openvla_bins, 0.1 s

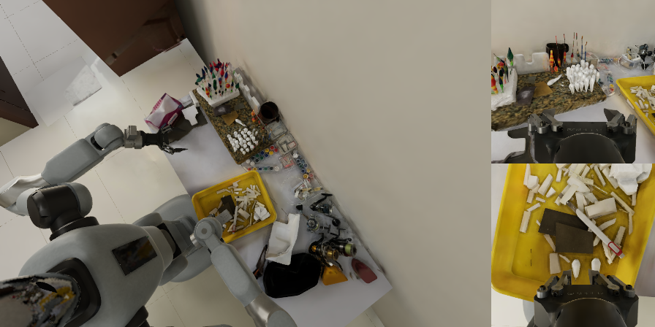R -129 275 1042, 0 16 99, 61 78 -13, 29. L -269 -107 992, 85 -4 53, 17 96 -20, 86. Camera 1141, 0 -17 -99

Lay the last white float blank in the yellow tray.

133 129 120 131 129 124 74 134 124 133 128 131 135 187
